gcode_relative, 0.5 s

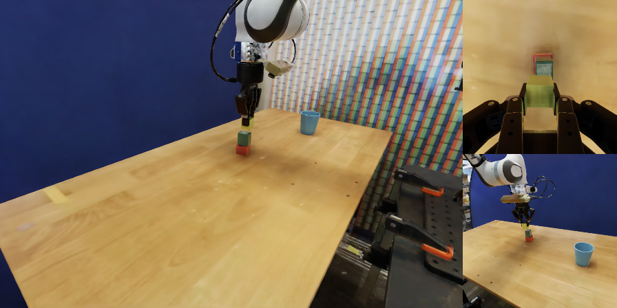R 620 17 116, 0 -3 -100, 20 -98 3, 31. Camera 230 592 327, 56 -71 -42, -78 -63 3

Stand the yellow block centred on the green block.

G91 G1 X2.6 Y-3.3 Z-13.8 A0.0 B0.0 C-0.3 S0.0
